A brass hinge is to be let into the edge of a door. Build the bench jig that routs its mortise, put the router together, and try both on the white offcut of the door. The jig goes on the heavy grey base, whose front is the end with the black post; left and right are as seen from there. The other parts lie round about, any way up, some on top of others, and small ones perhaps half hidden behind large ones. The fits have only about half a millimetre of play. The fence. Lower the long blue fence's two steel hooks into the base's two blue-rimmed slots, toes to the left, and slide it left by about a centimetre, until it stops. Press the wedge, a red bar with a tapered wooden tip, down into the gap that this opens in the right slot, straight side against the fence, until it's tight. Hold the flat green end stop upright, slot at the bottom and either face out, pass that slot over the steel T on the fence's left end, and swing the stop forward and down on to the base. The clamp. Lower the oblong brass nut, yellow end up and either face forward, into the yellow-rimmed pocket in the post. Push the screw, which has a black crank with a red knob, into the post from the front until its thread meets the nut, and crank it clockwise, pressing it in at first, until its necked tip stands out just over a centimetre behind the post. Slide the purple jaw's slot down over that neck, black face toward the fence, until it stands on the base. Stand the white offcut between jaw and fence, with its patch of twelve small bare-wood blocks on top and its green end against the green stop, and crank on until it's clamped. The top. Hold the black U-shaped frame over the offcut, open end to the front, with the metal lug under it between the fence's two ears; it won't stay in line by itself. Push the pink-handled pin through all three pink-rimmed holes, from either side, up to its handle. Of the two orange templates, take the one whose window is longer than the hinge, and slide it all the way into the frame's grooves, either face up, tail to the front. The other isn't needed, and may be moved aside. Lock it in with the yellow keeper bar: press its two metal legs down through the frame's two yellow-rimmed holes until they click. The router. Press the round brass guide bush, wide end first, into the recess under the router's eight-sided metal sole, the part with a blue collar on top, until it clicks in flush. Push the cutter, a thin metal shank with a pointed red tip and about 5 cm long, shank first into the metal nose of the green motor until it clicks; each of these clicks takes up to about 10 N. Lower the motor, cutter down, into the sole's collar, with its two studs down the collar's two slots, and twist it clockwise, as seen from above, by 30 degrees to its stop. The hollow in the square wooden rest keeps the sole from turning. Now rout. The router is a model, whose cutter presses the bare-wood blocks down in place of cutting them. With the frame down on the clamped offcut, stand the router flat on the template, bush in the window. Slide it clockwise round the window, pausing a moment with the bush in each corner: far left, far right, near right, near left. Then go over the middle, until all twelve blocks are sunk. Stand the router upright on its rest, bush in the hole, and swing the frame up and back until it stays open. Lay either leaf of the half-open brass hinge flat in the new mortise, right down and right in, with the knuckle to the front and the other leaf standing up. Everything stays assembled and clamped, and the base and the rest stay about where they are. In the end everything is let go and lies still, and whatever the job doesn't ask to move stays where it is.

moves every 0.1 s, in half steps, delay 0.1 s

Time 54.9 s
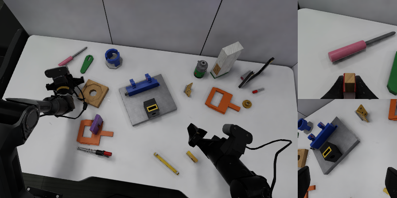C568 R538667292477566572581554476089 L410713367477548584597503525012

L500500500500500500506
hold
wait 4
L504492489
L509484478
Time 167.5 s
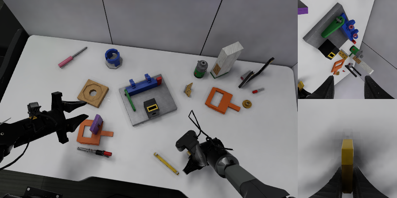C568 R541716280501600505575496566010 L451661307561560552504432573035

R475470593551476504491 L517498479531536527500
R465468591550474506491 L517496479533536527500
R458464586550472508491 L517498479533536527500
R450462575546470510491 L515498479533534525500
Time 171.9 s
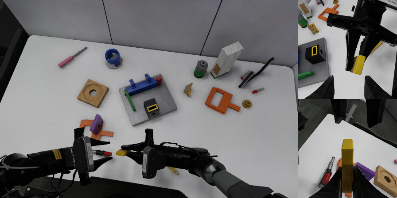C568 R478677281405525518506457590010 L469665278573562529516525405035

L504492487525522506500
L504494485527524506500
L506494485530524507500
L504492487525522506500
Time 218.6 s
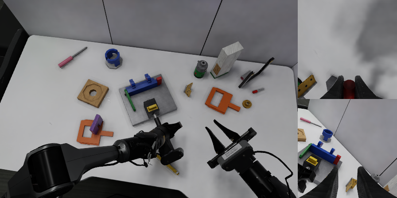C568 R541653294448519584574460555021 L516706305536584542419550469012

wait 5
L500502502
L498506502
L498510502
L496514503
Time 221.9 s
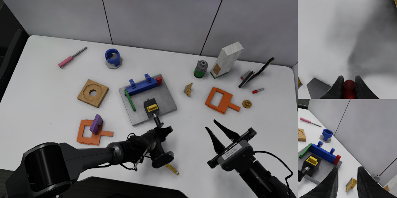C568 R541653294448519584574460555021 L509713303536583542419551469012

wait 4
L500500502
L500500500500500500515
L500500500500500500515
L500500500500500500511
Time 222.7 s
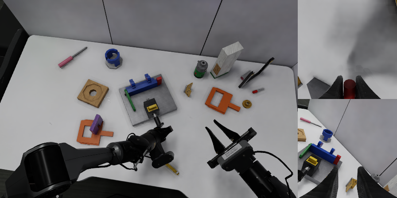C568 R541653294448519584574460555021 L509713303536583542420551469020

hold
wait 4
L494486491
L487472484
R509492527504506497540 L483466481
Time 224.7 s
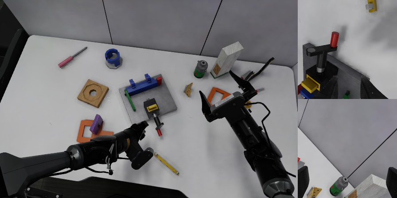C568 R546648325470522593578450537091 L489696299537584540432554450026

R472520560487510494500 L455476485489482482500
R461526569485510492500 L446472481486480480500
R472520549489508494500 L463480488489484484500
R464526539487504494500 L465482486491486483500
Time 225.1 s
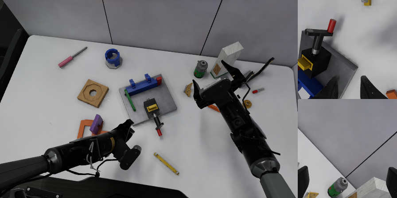C568 R542652335476529592578450537091 L480692297539583539442555440026

R449532537483502495500 L459482485491482481500
R436538541481502495500 L448478480490480477500
R452528530485502496500 L465484488493484483500
R451530520483498497500 L470484489495484483500
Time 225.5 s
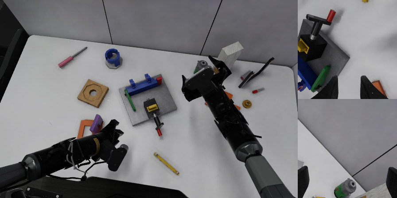C568 R534657342478538590578451540091 L472689295542582539454556431026

R440534516481496497500 L466484490495480481500
R428540516479494497500 L457482487494476479500
R443530510485496496500 L470486491495482483500
R444530503483494497500 L480480503495482485500
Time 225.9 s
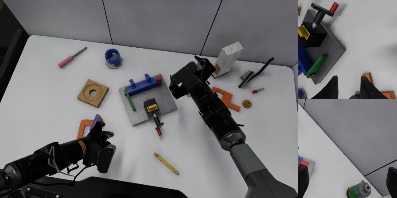C568 R525663345478548585576453546091 L465687292545579541466558426026

R435532499482494499500 L484474515493478485500
R422540497479490497500 L483468519493474485500
R440530496486492498500 L488476512494480489500
R440530492486490498500 L489472516492480489500
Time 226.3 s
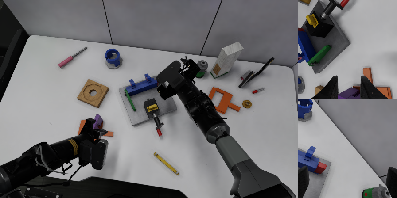C568 R515670345476557579574458553091 L461683294545577544479557421026

R435530487484490499500 L487466520492476487500
R422534483481486497500 L486460525489472486500
R439526486486490498500 L493470517492480487500
R438526482486488498500 L490468516491480485500
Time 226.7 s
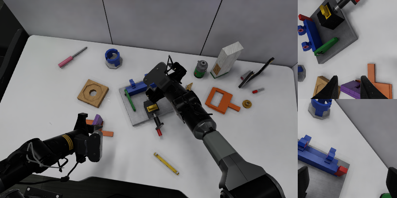C568 R505675344473564572571463560091 L458678297544577547492555417026

R433528477484488499500 L488464514491478485500
R422532473482486499500 L487456516491474483500
R439524476486488500500 L492466513494480487500
R440524472488486500500 L492464512491480485500
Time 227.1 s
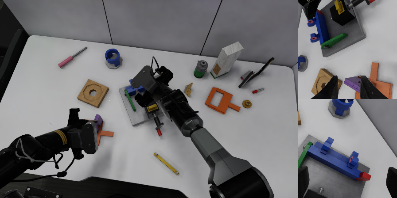C568 R495681341469571564567468567091 L455673299543576549506552415026

R434524469486486500500 L490460512491478483500
R425528464484484499500 L486450513488476480500
R440520470488486498500 L491462510491482483500
R441520465488486498500 L491462506491482483500
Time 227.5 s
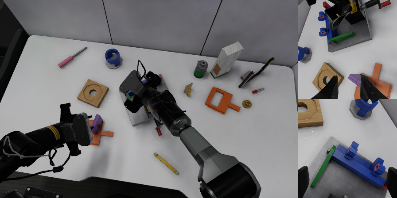C568 R485686336465576555562474574091 L453668301543575551520547414026

R437522462486484500500 L491456506491480481500
R428526455484482501500 L487446506490478479500
R443518463488484500500 L493458505493482483500
R444518459486484500500 L492456501493484481500
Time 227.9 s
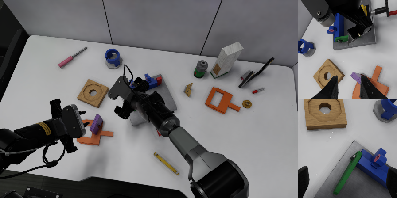C568 R476690330461580546556480581091 L450661302543574552533541415026

R439518453486482500500 L489450498492482479500
R430520447484480501500 L489440498492480475500
R444516457488484500500 L495454497493484481500
R448514454488484502500 L493446493492484477500
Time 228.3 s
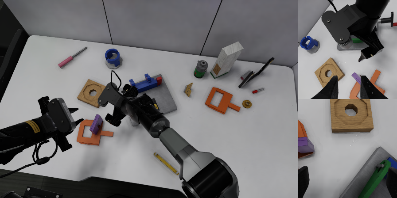C568 R467694324458583536548487587091 L447654302545571554545534417026

R452512455488484502500 L490440489492484475500
R450512456488484502500 L492434489491484473500
R461508464492486501500 L498450490495488481500
R468506467494488501500 L503472495496494488500
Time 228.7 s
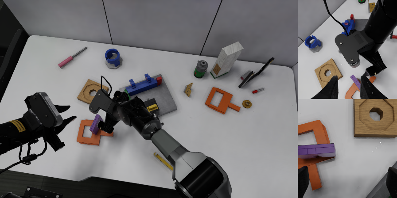C568 R460697318455585527542493590091 L445646300548568555556525421026

R473502470494490501500 L504486499499496492500
R471502472494490501500 L504492501
R474500476496490501500 L504492501
R478500477496492501500 L504494501
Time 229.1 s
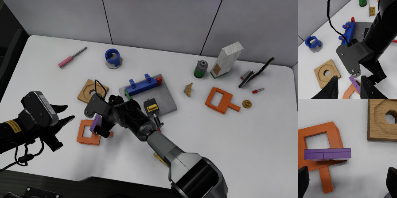C568 R456698314454586522538497592091 L445644299548568556558523422026

R480500479496492501500 L504494501
R481500481496492501500 L504494501
R481500481496492501500 L502496502
R483500481498494500500 L502496502
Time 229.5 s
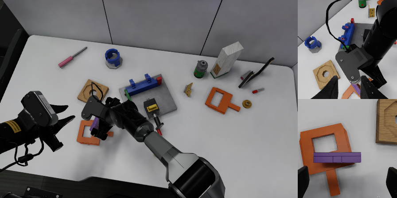C568 R454699312453586519535499594091 L445644299549567555558522422026

R487498486 L502496502
R490498489 L500498502
R495496493 L500498502
R495496493
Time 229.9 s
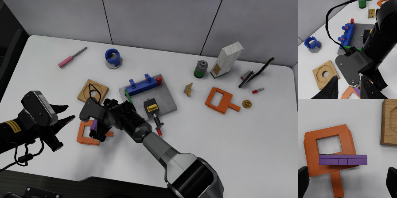C568 R453699310453586518534499594091 L445644299549567555559521422026

R495496493
R495498493
R495498495
R497498496
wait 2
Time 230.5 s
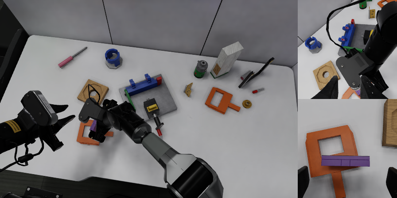C568 R452699310452586517533499594091 L445643300549567556559522422026

hold
R492512503
R487524504
R485524507
R485526507
R485520509
R485518509
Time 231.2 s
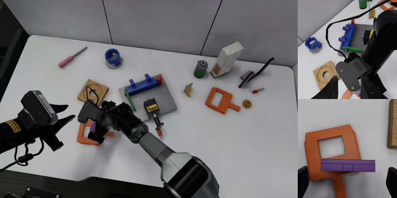C568 R450703310453587516533500595091 L445643300549567556559522422026

R485516509
R488512510
R488510510
R488510510
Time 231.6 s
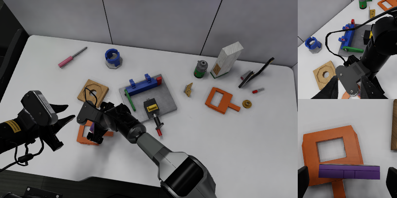C568 R449706310453587516532500595091 L445643300549567556559522422026

R489510508
R491508508
R493506509
R493502509
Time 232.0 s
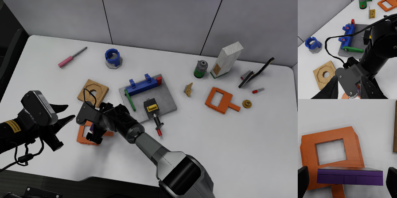C568 R448708310453587516532500595091 L445643300549567556559522422026

R495500509
R495500507
R497500507
R497500507
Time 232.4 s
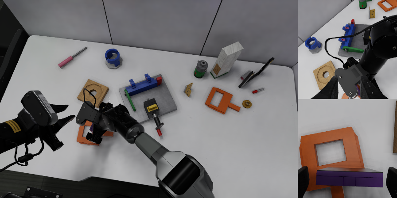C568 R447708310453587516532500595091 L445643300549567556559522422026

R497500507
R499500504
hold
hold
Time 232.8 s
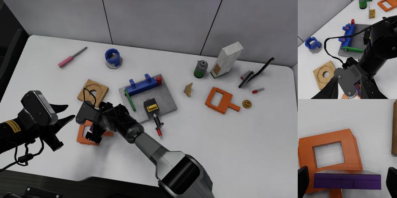C568 R447708311452586517533499594091 L445643300549567556559522422026

R500500500500500500460
R500500500500500500460
R500500500500500500460
R500500500500500500460
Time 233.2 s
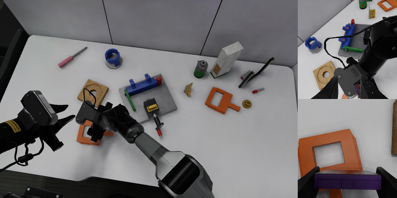C568 R447708311452586517533499594064 L445643300549567556559522422026

R500500500500500500460
R500500500500500500460
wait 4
R505476503
R507452505500502502490
R528442522500514500490
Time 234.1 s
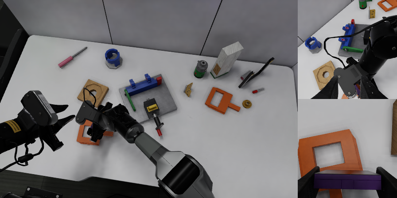C568 R447707311452586517533500594064 L445643300549567556559522422026

R547436539500524500490
R556440545502528500490
R566448552502532500490
R571454549502534500490
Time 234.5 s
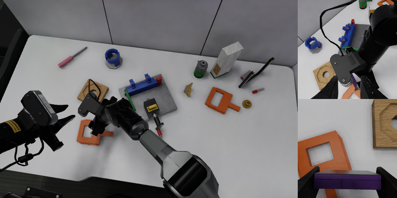C568 R452699316454586522544500590064 L445643300549567556559522422026

R570462543500534498490
R574462542500534500490
R576460544500536502490
R574462540502534502490
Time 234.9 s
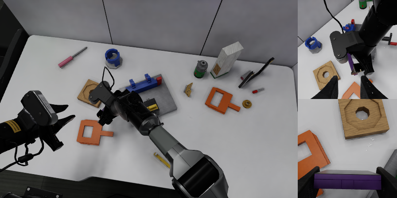C568 R462694323459586530560501580064 L445643300549567556559522422026

R578464540502536502490
R582466539502536500490
R575470534502532500490
R581480533502534500490
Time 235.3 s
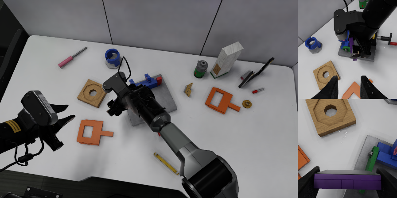C568 R474689329465586538575501566064 L445643300549567556559522422026

R586490530500536498490
R582496527500534498490
R577500524502530498490
R568500519502526498490
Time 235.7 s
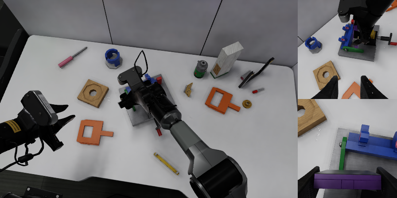C568 R486689333474587543586501551064 L445643300549567556559522422026

R558500517502522498490
R549498514502518500490
R536494510504512499490
R523500506504506499490
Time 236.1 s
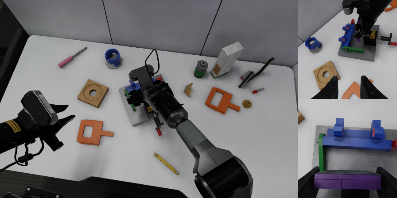C568 R494690336480587545592501540064 L445643300549567556559522422026

R515504504
R512508502
R512510502
R512512502
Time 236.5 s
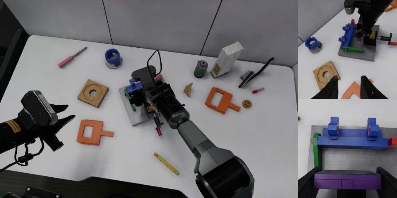C568 R495692336480586546592501538064 L445643300549567556559522422026

R513514504502502498490
R512514502
R511510502
R510508500
